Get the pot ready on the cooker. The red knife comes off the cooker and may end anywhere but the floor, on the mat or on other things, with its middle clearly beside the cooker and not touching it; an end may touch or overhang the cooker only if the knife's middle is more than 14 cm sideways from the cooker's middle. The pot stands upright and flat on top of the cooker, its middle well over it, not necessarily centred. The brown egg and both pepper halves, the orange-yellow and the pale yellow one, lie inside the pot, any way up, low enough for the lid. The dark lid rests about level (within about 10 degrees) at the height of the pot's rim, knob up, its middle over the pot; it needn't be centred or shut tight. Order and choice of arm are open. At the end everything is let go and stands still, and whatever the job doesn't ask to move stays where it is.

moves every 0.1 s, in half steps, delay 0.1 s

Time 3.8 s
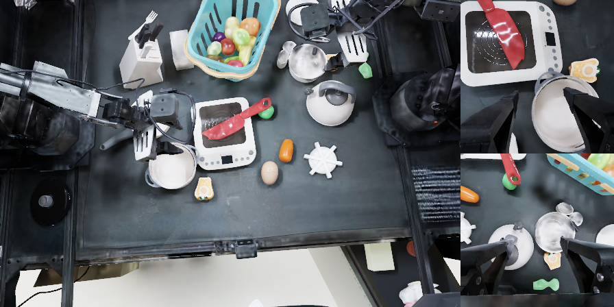C577 R551667344471596500516504401062 L473682299562579495507488401051

R541504558501488488500 L583486543505478508500
R526502544499494494500 L561486533504484504500
R525518538499492494500 L561484533504484504500
R527534540501488492500 L573484538503480506500
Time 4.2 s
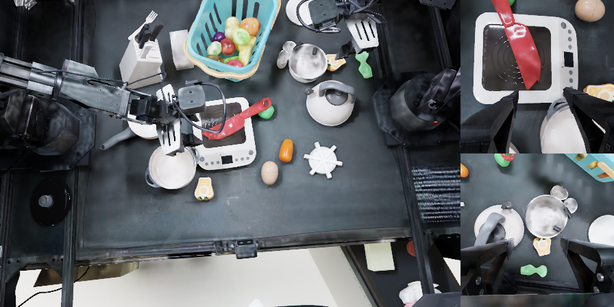C577 R558669351478597499524504403062 L482683304556583503518491402051

R536548545501488488500 L583486545503478510500
R527536534499494490500 L561482535504484504500
R526542530499494490500 L561480535504484504500
R524550528501492490500 L565480534504482504500
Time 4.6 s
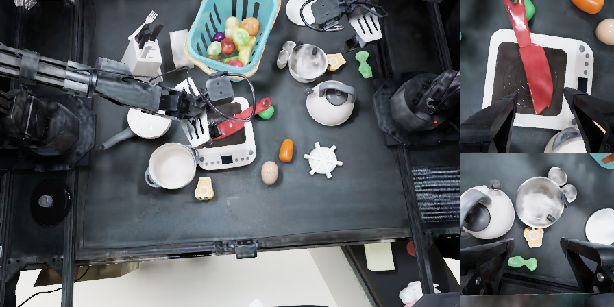C577 R563675358484599498533504406062 L494685310548587511530495405051

R526552528501492490500 L567480538503480506500
R522546526499494492500 L559478533504484504500
R515532517498496496500 L544474526502488500500
R513526515498498496500 L538472521502490498500
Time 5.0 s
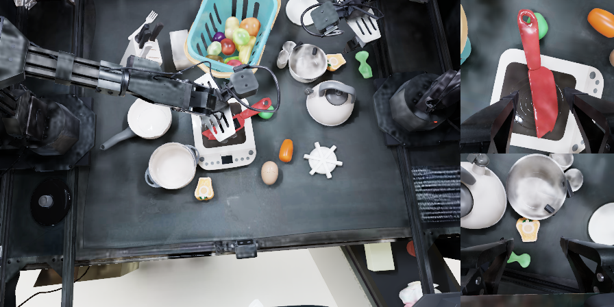C577 R567683363489599498538502408062 L502686315540590517540500408051

R511522511500498496500 L536472521502492496500
R511522511500498496500 L534472521502492496500
R509518509 L531472519502492496500
R509516509498498498500 L529470516500492496500
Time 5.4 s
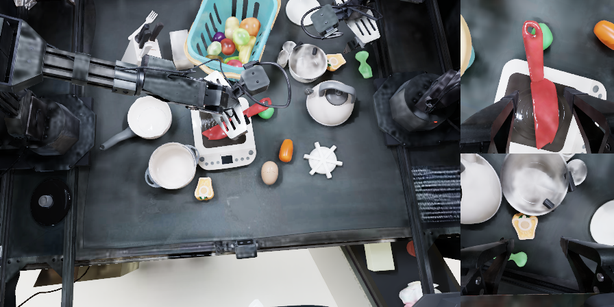C577 R569687365491600499541502409062 L506687317536591520544502410051

R509516509 L527472514500494496500
R509516509498500496500 L527470516500494496500
R509516507 L525470514500494496500
R506510504 L519470512500494494500
